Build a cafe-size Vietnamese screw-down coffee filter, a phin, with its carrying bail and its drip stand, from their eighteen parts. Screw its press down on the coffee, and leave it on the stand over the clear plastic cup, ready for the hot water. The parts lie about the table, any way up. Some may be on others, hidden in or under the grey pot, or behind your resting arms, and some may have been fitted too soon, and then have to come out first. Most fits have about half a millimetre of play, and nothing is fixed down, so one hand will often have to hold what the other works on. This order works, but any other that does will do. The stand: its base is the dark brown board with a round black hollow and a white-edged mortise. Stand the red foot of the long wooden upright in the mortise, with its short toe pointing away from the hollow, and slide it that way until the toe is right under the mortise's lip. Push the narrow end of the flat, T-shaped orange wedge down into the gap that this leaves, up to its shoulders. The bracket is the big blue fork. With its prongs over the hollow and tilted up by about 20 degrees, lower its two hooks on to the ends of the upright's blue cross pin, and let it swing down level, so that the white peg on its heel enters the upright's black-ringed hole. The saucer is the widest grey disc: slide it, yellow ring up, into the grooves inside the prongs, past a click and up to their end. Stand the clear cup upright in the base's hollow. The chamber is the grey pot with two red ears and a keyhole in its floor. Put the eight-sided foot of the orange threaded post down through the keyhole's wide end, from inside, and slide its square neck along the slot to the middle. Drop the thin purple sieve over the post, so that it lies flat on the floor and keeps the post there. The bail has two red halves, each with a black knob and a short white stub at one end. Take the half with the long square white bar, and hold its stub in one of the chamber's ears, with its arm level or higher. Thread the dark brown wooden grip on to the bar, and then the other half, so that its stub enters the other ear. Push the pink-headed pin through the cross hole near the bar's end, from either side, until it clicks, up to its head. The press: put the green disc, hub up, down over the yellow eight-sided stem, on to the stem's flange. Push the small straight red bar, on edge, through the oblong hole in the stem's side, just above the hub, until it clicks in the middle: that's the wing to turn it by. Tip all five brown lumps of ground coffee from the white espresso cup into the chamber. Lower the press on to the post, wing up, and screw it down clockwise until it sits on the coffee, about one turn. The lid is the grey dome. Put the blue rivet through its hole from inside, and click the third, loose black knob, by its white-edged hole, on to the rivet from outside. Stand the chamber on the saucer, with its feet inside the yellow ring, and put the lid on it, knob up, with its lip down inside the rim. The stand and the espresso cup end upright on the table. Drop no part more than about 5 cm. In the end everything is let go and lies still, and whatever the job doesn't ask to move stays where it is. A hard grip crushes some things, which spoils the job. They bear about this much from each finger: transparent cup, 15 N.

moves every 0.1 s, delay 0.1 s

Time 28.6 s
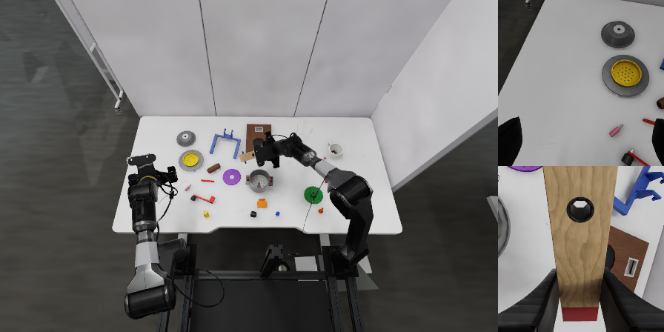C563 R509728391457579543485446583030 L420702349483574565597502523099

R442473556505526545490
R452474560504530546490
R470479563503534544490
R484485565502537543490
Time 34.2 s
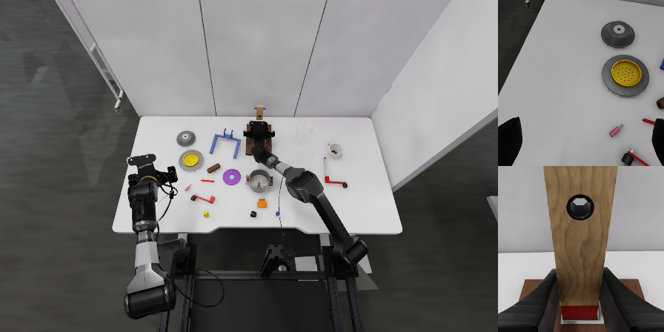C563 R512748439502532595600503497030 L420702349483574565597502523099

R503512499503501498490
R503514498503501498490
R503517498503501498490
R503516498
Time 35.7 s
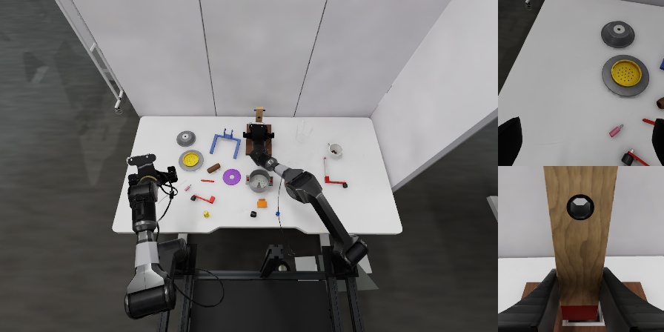C563 R512748438502525597600503497030 L420702349483574565597502523099

R501509499
R501509499
R501508499
R501505500
R501502501497500500490
R502500502496500500490
R502497502495500500490
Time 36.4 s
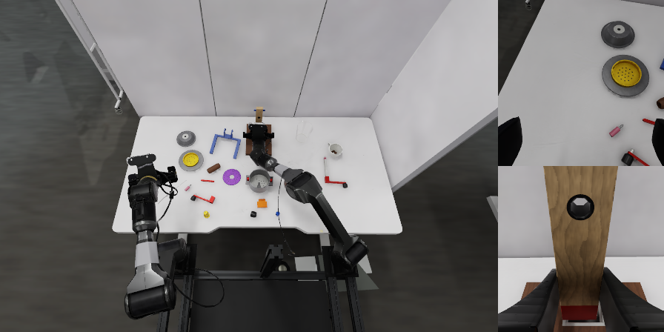C563 R512748438502526597600501497030 L420702349483574565597502523099

R504499503493500501490
R505501503492500501490
R505501501493500501490
R504501498495500501490
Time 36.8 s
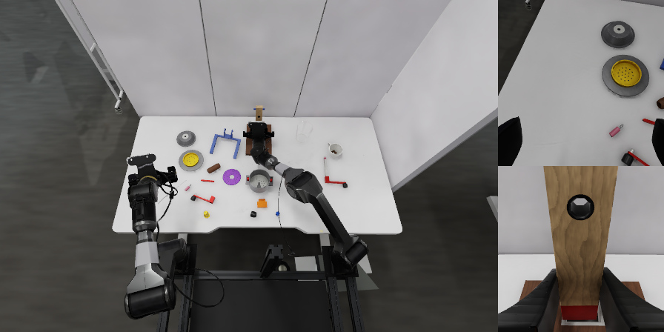C563 R512748439502531595600501497030 L420702349483574565597502523099

R502501497
R501501496
R500501496
R498502496
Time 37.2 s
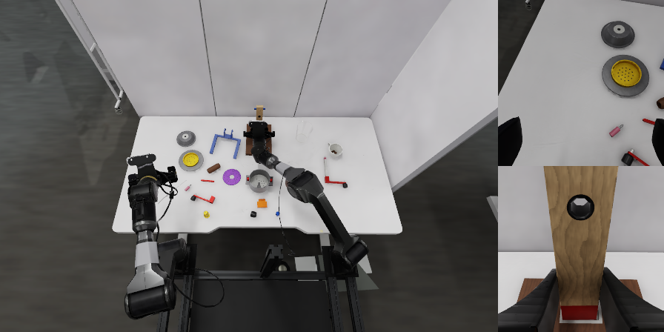C563 R513748438503533594600500497030 L420702349483574565597502523099

R497500497
R497500499
R498500501
R499500503
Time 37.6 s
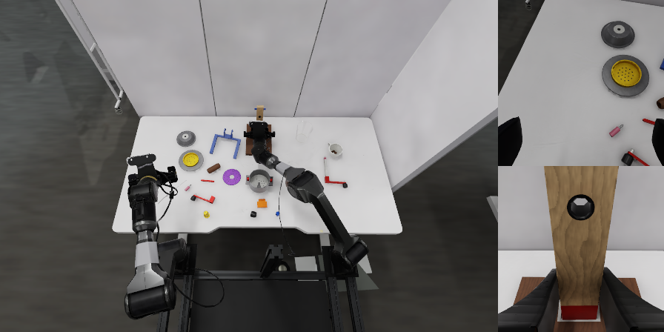C563 R513748438503533594600501497030 L420702349483574565597502523099

R499500504
R499500504
R499500504
R500499503
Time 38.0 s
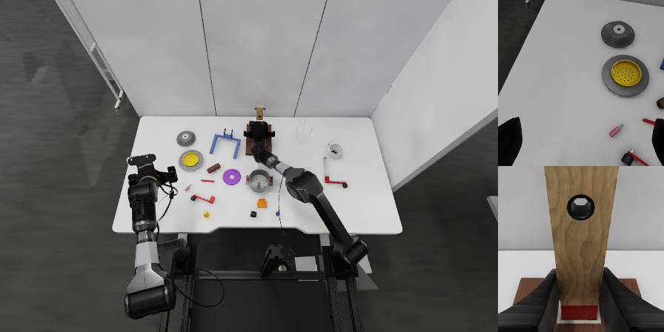C563 R513749439503534594600500497030 L420702349483574565597502523099

R501497502
R502490501
R500490499
R499491497
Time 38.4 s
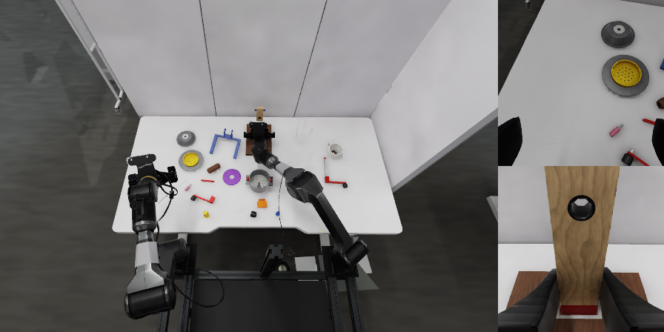C563 R513751439503535594600501497030 L420702349483574565597502523099

R498491497
R498490497
R499491498
R498491499
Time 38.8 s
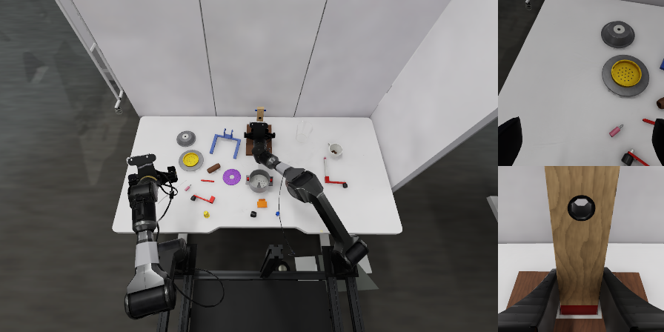C563 R514751438502535594600501497030 L420702349483574565597502523099

R498492500504501501490
R498492502506501501490
R498495501507501501490
R499497501506500501490
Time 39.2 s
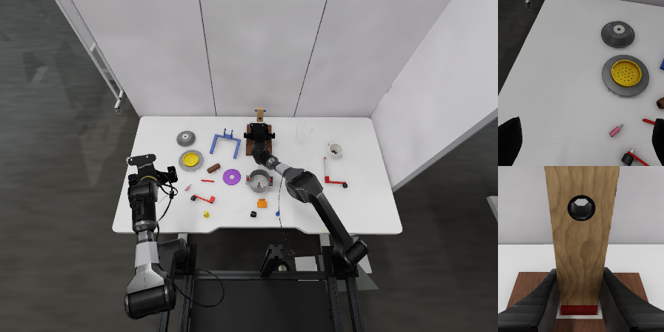C563 R513751439503532595600501496030 L420702349483574565597502523099

R499499500505500501490
R499501499504500501490
hold
hold
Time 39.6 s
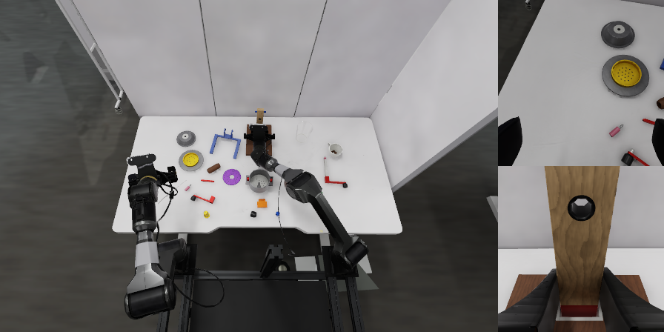C563 R513751438503527596600501496030 L420702349483574565597502523099

R499498500
R498496500
R499497500
R499497500
R499497500
R499497500
R498497500
R499497500
R499497500
R499498500
R499498500
R499498500
R499498500
R499498500
R499498500
R500498500
R499498500
R499498500
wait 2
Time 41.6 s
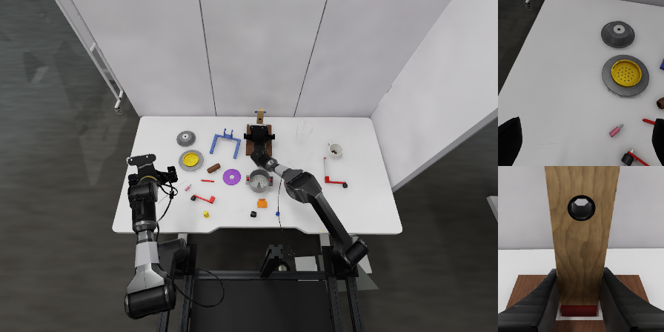C563 R514751438503527596600501496030 L420702349483574565597502523099

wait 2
R501498503
R502498505
R502497506
R502497507500501500490
R501497508
R500497507
